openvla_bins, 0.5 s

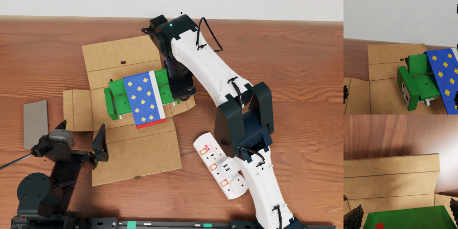R 29 -86 744, 10 37 92, 22 90 -39, 86. L -220 34 595, 15 -86 49, 99 9 -14, 103. Camera 750, -1 -39 -92

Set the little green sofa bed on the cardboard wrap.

113 133 136 129 128 133 112 128 128 128 128 128 128 255
